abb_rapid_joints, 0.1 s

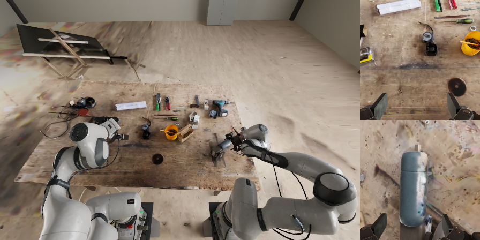R joints 74 -56 -103 -143 -56 143 69, 469 -386 101, 21 35 -91, -78 -51 -37, 87. L joints 7 -64 4 -162 -1 126 12, 349 358 405, 49 1 -87, -3 -100 -3, 89. Camera -117 -15 1149, 63 1 -78, 0 -100 -1
T_ROB_R: MoveAbsJ [74.4,-56.2,-103.0,-142.6,-56.3,142.7,69.0], vmax, fine, tool0;
T_ROB_R: g_MoveTo 87.1;
T_ROB_L: MoveAbsJ [7.2,-64.0,3.5,-161.9,-1.1,126.4,11.7], vmax, fine, tool0;
T_ROB_L: g_MoveTo 89.2;

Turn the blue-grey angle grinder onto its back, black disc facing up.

T_ROB_R: MoveAbsJ [65.6,-64.7,-107.7,-148.1,-60.2,153.7,62.0], vmax, fine, tool0;
T_ROB_R: g_MoveTo 87.0;
